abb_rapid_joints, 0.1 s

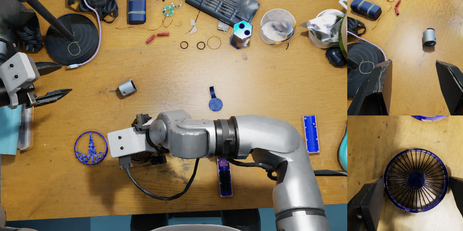R joints -74 -11 66 -3 37 65 29, 194 110 13, -11 48 -87, 98 19 -1, 70. L joints -65 84 -66 35 -59 -5 -72, 321 242 114, 33 -72 -62, -91 -41 -1, 47. Camera 165 -4 714, 12 5 -99, -4 -100 -6
T_ROB_R: MoveAbsJ [-73.8,-11.3,65.7,-3.4,37.1,64.9,29.0], vmax, fine, tool0;
T_ROB_R: g_MoveTo 70.1;
T_ROB_L: MoveAbsJ [-64.5,83.9,-66.4,34.7,-59.5,-4.9,-72.2], vmax, fine, tool0;
T_ROB_L: g_MoveTo 46.5;

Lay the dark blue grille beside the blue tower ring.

T_ROB_R: MoveAbsJ [-74.1,-11.1,65.6,-3.5,36.8,64.4,29.3], vmax, fine, tool0;
T_ROB_R: g_MoveTo 63.3;
T_ROB_L: g_MoveTo 45.6;
